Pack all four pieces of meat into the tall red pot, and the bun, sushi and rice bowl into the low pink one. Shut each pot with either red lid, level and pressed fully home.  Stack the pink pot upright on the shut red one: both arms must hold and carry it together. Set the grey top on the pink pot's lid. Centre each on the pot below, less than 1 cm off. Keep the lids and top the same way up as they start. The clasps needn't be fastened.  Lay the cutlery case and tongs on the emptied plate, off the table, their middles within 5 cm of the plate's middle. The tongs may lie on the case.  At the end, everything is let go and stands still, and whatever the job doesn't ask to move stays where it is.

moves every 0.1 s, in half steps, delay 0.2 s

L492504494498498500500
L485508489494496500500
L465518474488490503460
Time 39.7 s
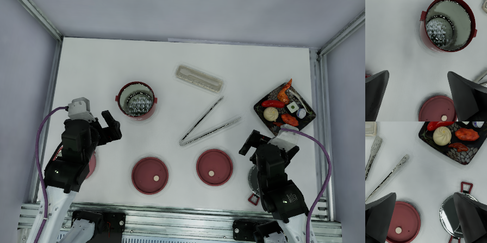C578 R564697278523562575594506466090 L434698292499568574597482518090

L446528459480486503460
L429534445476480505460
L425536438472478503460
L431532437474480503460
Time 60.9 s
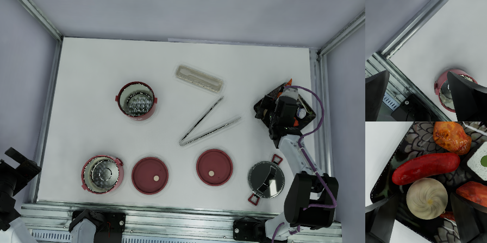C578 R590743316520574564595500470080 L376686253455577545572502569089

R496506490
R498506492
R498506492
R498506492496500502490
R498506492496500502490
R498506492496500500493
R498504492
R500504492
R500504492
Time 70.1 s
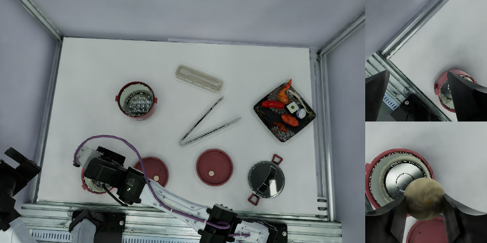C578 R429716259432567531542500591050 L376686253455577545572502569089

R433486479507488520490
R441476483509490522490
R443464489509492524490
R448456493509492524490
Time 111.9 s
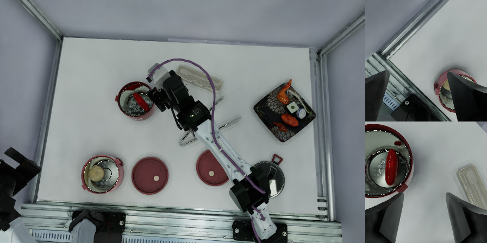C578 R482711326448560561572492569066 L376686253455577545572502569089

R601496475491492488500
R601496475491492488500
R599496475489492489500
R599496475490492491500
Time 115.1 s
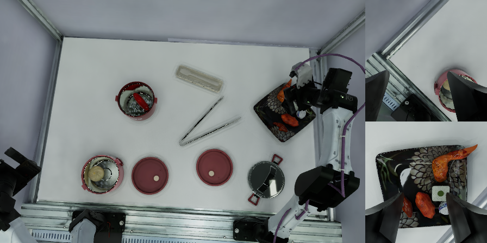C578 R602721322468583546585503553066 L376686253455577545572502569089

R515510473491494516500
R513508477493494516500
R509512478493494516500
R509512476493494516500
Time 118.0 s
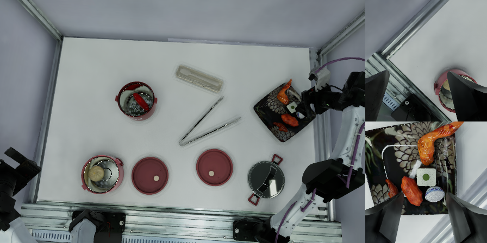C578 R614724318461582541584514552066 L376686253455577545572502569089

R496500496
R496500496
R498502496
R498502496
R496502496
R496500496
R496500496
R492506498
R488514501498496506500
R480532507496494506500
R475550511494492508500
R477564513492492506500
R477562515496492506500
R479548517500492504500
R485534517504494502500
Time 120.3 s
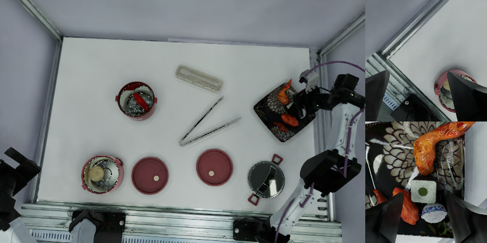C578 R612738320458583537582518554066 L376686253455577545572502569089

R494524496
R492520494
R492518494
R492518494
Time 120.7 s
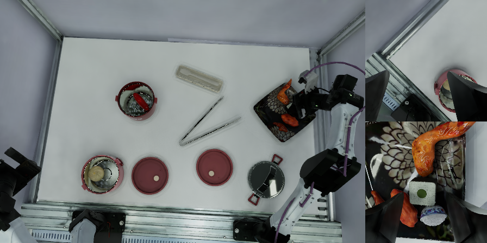C578 R613739321458583537582518554066 L376686253455577545572502569089

R492516494
R492516494
R492516494
R492516494
R492516494
R492516494
R492516494
R494514496
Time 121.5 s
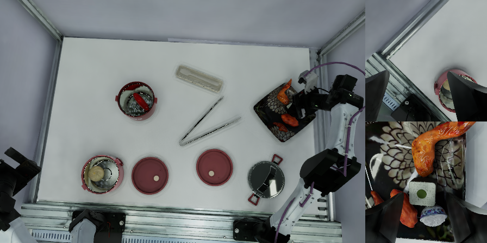C578 R613740320458583537582518554066 L376686253455577545572502569089

R494508498
R496504502
R496502500
R496502502
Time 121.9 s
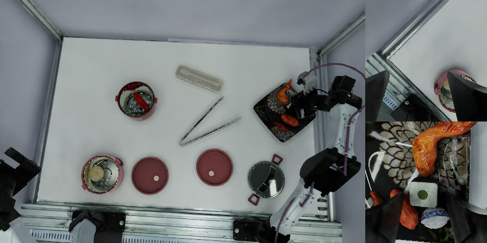C578 R612742320457583536582519554066 L376686253455577545572502569089

R496502500
R496500500
R496502500
R496502500
R496500500
R496500500
R496500500
R496500500500500500484
R496500500500500500484
R496500500500500500488
R496498502
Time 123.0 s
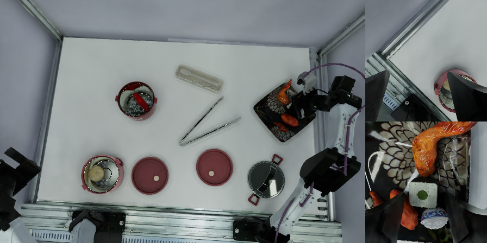C578 R612742320457583536582519554057 L376686253455577545572502569089

R496496502
R496496502
R496502500
R496506500
R496506500
R496502502
R496498502500500500460
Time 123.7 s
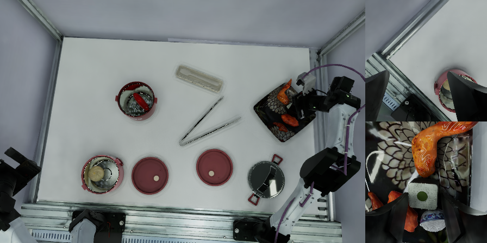C578 R612743319457583535582519554051 L376686253455577545572502569089

R496498502500500500460
R496498500500500500460
R496496502500500500460
R496498500500500500460
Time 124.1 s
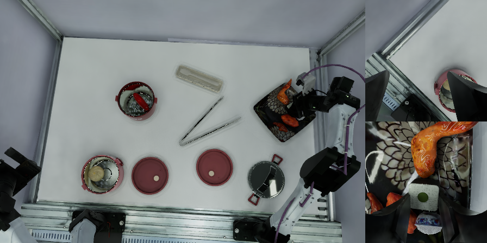C578 R612743320457583536582519554042 L376686253455577545572502569089

R496496500
R496496500
R496496500
R496496500
R496496500
R496498500
R496496500
R496498500
R496498500
R496496500
R496498500
R496496500
R496498500
R496478502
R496462500504500498490
R494424500508500498490
R494386500512500495490
R465370490508500496490
R441358483506498494490
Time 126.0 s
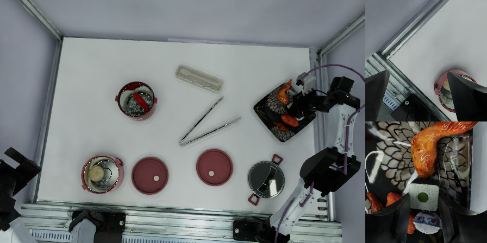C578 R612743319457583536582519554042 L376686253455577545572502569089

R417376474502498494490
R404410461494500496490
R405448451488502497490
R442470461488506497490
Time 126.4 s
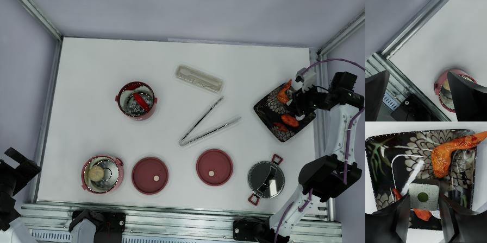C578 R603729318457582537580516558042 L376686253455577545572502569089

R450472468494506492490
R451464474500506490490
R438458467501506488490
R449450480505504488490
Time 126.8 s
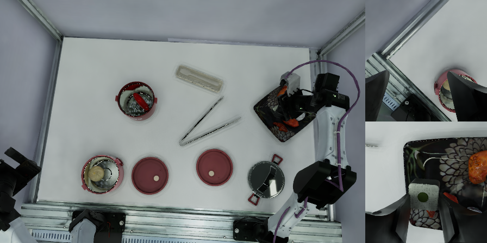C578 R590728311455584529578523558042 L376686253455577545572502569089

R447450487509504488490
R449456484508504490490
R437466473504504490490
R451466480506504490490
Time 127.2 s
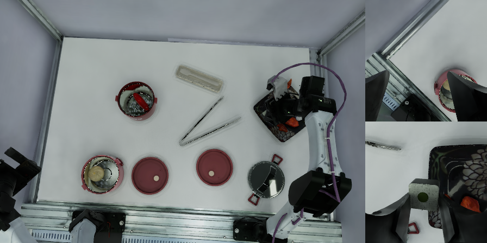C578 R579725307456586527577521560042 L376686253455577545572502569089

R447464483508502490490
R447464483509502490490
R437468477508502490490
R449468484508502492490
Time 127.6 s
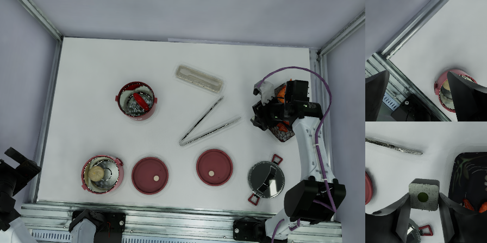C578 R569724302457587524576521562042 L376686253455577545572502569089

R447468485508502492490
R447470485510502492490
R437474475508502492490
R449472482510502492490
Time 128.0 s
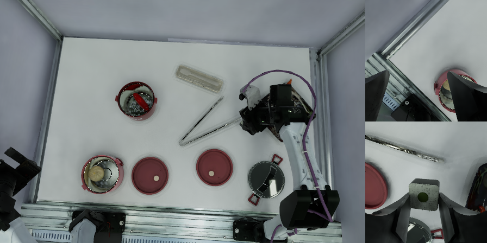C578 R558723298457588522573520565042 L376686253455577545572502569089

R445468485510500494490
R447470487512502493490
R437472479510500494490
R451472484510502494490
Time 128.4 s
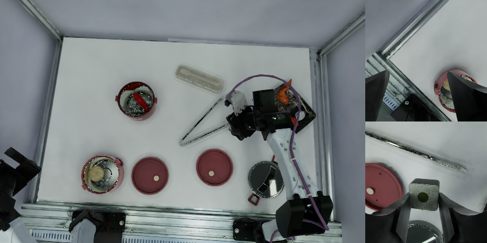C578 R547722293457588520571519568042 L376686253455577545572502569089

R445470485510502496490
R447470485512502495490
R437474479512502495490
R447472485512502495490
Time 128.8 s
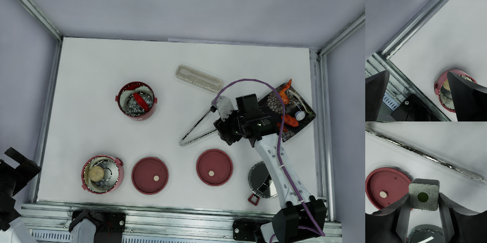C578 R537722288457589518567518572042 L376686253455577545572502569089

R443472487512502497490
R445470489512502497490
R433472485512502497490
R447470491512502497490
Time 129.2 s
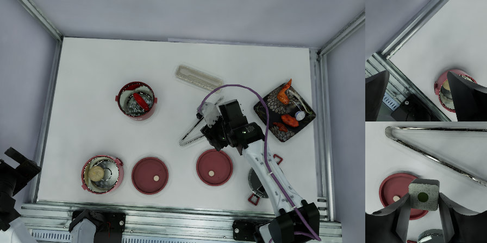C578 R526721283457589516564517575042 L376686253455577545572502569089

R441470491514502499490
R442468495514504499490
R429466491516502501490
R440466497514504501490
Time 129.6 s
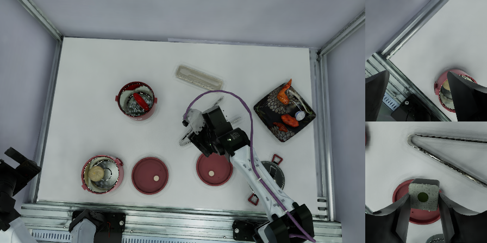C578 R516721278458589514560516578042 L376686253455577545572502569089

R434464499514504503490
R432464505516506503490
R418464504516504505490
R432472505514504503490
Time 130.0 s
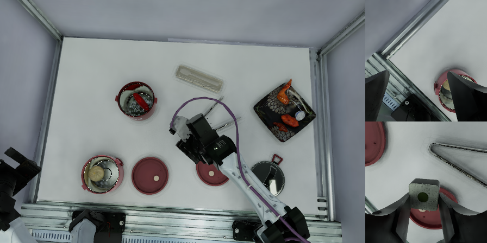C578 R507721273457589513557515581042 L376686253455577545572502569089

R430478501512504503490
R430480503512506503490
R416476500512506503490
R428476506512506505490
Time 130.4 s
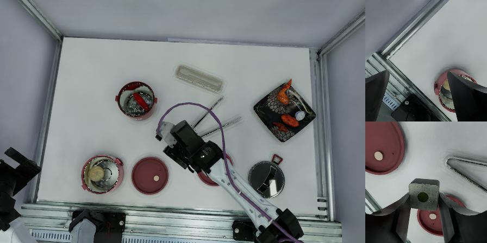C578 R496719268456589513553514583042 L376686253455577545572502569089

R426474502512508505490
R428474502512510505490
R414470500512510507490
R430474503512508505490
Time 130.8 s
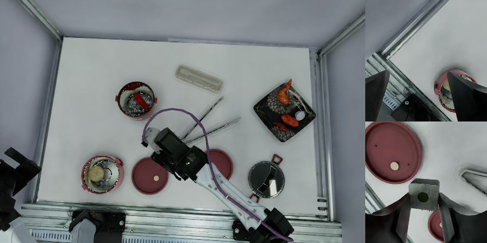C578 R486719264455588513551514585042 L376686253455577545572502569089

R428474498510508508490
R426472500510510508490
R412466496510510508490
R428470500510510508490
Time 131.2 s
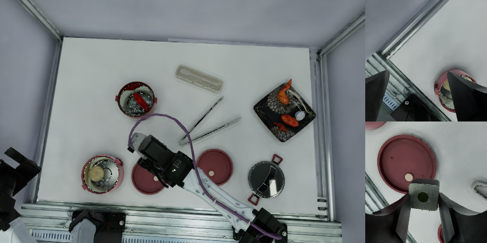C578 R475718260453587513549514586042 L376686253455577545572502569089

R431472491508510506490
R437472491506514504490
R422466492508514506490
R436470495506512506490
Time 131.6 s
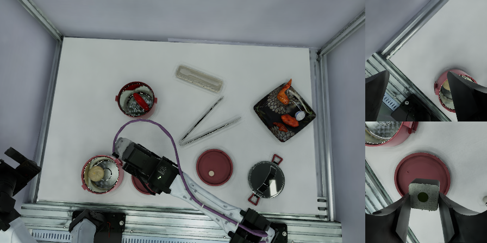C578 R463716257450585514548514587042 L376686253455577545572502569089

R437474487506512506490
R439472487506514506490
R425466488506516508490
R439470491506514508490
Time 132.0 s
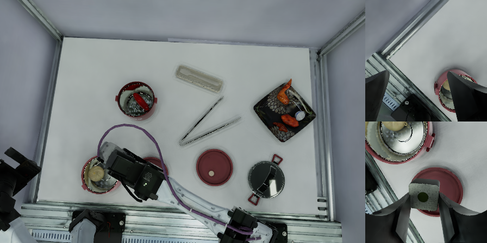C578 R452714253447584514548515587042 L376686253455577545572502569089

R439486487504514508490
R441500487504516508490
R429504489507516512490
R425520488507516514490
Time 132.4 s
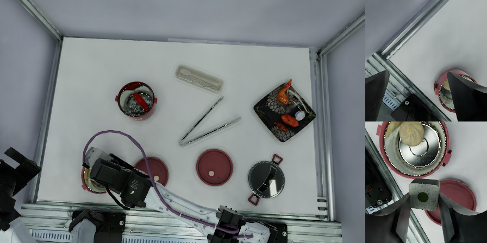C578 R441713249444581515548517586042 L376686253455577545572502569089

R425530488507516516490
R424528496509516520490
R438508511511516519490
R455510518509514514490
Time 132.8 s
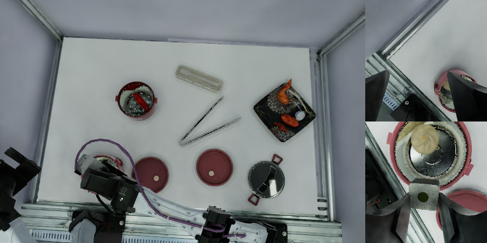C578 R433720243444581515549518585042 L376686253455577545572502569089

R469512524508514510490
R473518525508514508490
R475518523508512506490
R477514521508512506490
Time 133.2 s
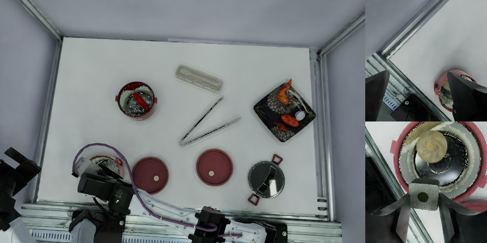C578 R428726242442580516550519584042 L376686253455577545572502569089

R481508519506510506490
R481498517508510508490
R481494517508510508490
R481496517508510506490
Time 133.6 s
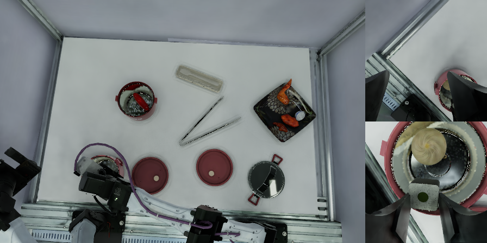C578 R428732242444581516551519584042 L376686253455577545572502569089

R485504517506510504490
R485506517506510504490
R485494519506510504490
R483480519508510508490
